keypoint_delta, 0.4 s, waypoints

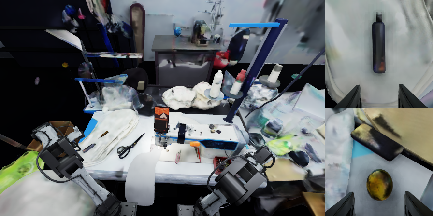R 530 824 339, 54 78 30, 49 0 -87, 50. L -522 786 434, 24 94 25, 73 -1 -68, 38. Camera 882, 0 71 70, 100 0 0

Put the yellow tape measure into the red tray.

R511513506498493511507494506 L500500500503500497497500503
